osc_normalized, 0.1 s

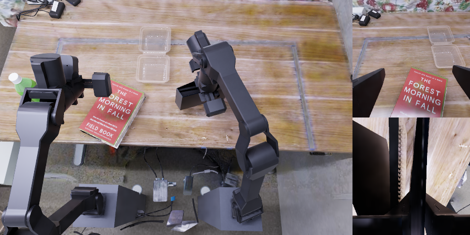R 353 -113 166, 9 -3 -100, -95 -30 -7, 5. L 350 246 276, 77 -2 -64, -1 -100 3, 86. Camera 3 -24 882, 35 1 -94, 2 -100 0

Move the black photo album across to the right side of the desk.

[0.012, -0.168, 0.000, -0.006, 0.009, -0.048, 1.00, 0.000, 0.000, 0.000, 0.000, 0.000, 0.000, -1.00]
